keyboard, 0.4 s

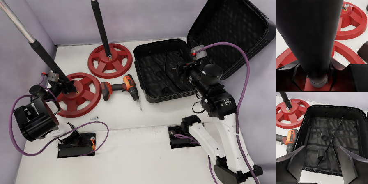R 180 539 426, -34 20 92, 94 0 35, 67. L -420 740 496, 35 10 93, 94 -2 -35, 35. Camera 870, -2 87 49, 100 2 0

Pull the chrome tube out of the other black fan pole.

L> a3 f1 w1 k1 q1 l1 z27
